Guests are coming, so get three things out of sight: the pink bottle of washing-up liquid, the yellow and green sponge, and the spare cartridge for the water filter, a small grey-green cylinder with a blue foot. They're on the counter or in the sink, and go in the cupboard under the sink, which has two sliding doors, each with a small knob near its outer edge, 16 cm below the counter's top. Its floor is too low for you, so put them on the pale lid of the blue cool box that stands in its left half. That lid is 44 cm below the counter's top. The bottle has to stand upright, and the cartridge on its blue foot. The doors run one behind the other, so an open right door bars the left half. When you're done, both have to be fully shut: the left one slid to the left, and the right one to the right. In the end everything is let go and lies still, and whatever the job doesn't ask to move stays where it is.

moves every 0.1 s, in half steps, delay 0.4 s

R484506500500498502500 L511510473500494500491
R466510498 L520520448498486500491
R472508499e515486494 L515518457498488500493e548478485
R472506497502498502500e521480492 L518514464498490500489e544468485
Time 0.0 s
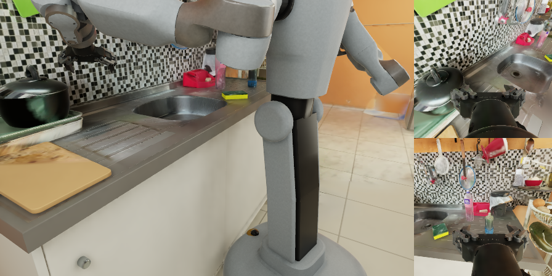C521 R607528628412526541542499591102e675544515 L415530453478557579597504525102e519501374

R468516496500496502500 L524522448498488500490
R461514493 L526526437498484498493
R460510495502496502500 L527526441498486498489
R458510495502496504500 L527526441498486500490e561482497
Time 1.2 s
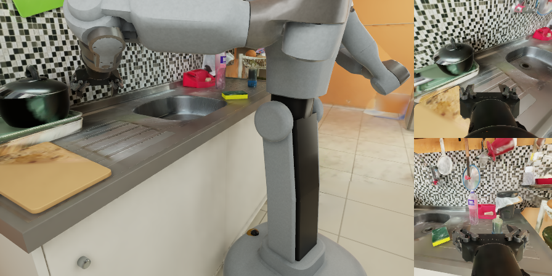C521 R588535628410521537538500592102e675544516 L428543422458559569587504550068e548497372

R453512492500496504500e495506507 L530532435500486498493
R466506494e501500506 L519522456498490500500
R468508496 L519522458500490500500
R462512498 L524526450500490498500
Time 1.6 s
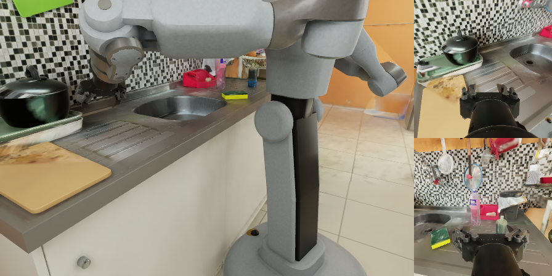C521 R581537627409520537538500593102e673546517 L433547412453560565582503557058e556497374

R453512492 L530534437500486498500e531492508
R466508494 L517522458500490498500e520488504
R468506494 L521524456498490498500
R462510496 L524526448500490498500
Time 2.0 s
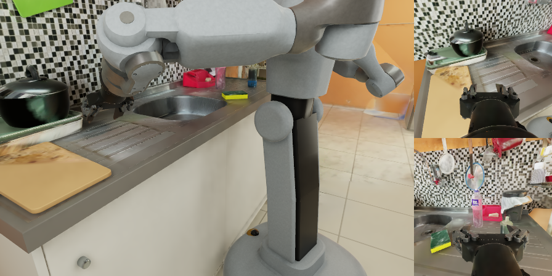C521 R574539627409519536536501593102e672547518 L437552402449561561578503563057e563497375

R453512492 L532536435500486498500
R466508494502498502500 L519526456500490498500
R468508496 L519526458500492498500
R464514500e494506513 L522530450500490500500e510494503
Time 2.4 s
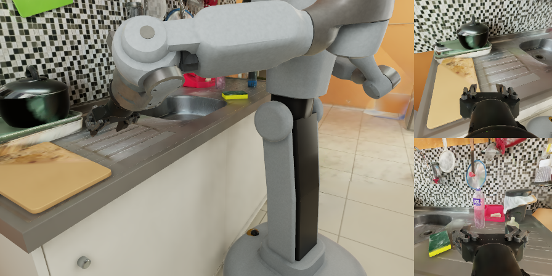C521 R567541626409519536536501593102e670549519 L442557392445561557573502568057e567497377

R456514499e492508517 L529540439500486498500e513494506
R468510498 L521528456498492496500
R468510498 L517528458500492498500
R464516502 L520536450500490500500
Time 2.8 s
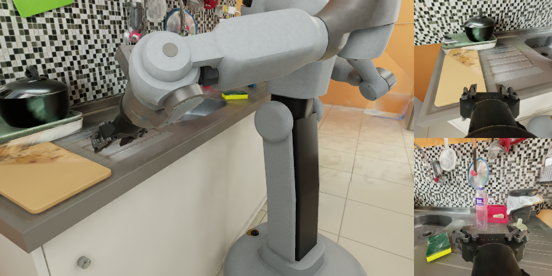C521 R560543625408518535536500593102e668551521 L446563383441561553568502573057e570497378

R456516501 L527548441500488498500
R470510500 L517532460500492498500
R470510502 L508536463500492498500
R463516508 L503550460498490500500e486510496
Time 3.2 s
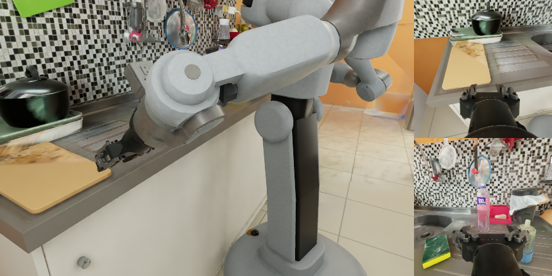C521 R553546625408518535536500593102e666552523 L450569374439562549563501577057e572498379

R455518509 L504562452498488500500e482514496
R471512507 L504540468500494498500
R471512507e491506521 L493542473500494498500
R464514512e487508527 L481554472500494500500
